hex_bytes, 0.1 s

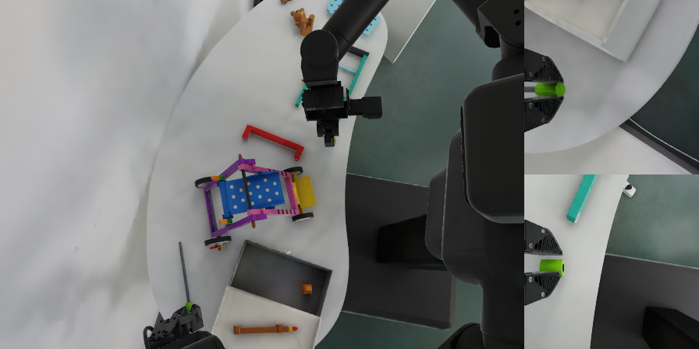R 194 935 332, 23 97 -1, -2 0 -100, 20. L -180 912 -126, -3 98 20, -98 1 -21, 18. Camera 963, 0 97 24, 100 0 0

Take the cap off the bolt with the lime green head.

800800800800800800FFF80480682B800800800FFF
